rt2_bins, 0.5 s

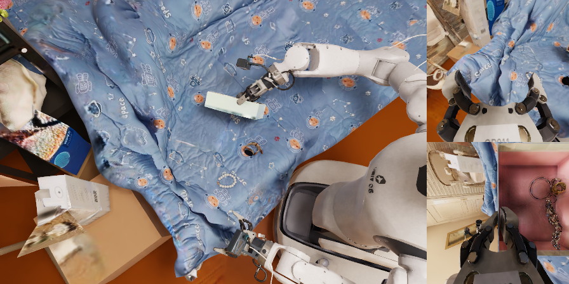R 529 -196 191, 59 67 -44, -18 -43 -89, 2. L 450 239 184, 95 -14 -29, -15 -99 0, 126. Camera 473 236 1236, 9 -24 -97, -94 -33 0

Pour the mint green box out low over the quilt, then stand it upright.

0 132 111 138 162 166 81 255 128 128 128 128 128 128 0
